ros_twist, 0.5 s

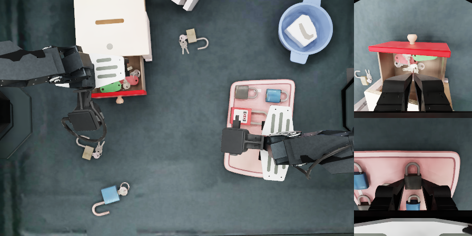R -72 -184 23, 0 1 -100, -99 10 0, 31. L 80 159 64, 2 -29 -96, -5 95 -29, 1. Camera -2 16 869, -2 0 -100, -1 -100 0

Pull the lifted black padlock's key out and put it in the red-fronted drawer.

right_twist: {linear: {x: -0.001, y: 0.000, z: 0.000}, angular: {x: 0.00, y: 0.00, z: 0.01}}
right_gripper: {position: 0.000}
left_twist: {linear: {x: 0.000, y: -0.001, z: 0.000}, angular: {x: 0.00, y: 0.00, z: 0.00}}
left_gripper: {position: 0.000}
